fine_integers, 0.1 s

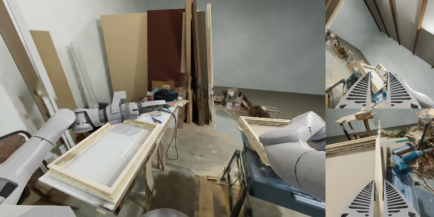R 206 -819 64, -3 -75 -66, -97 18 -17, 21. L 324 30 310, 34 -94 4, -66 -21 72, 44. Base. Camera -235 25 575, 89 0 -45, 0 -100 1
20577,-81860,6411,15002,-19538,8629,2142,32419,3005,30991,15592,-3330,8788,4381,0,0,0

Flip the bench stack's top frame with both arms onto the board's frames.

20752,-81862,6451,15027,-19537,8674,0,32418,3003,31001,15574,-3324,8782,4546,-30,2,6
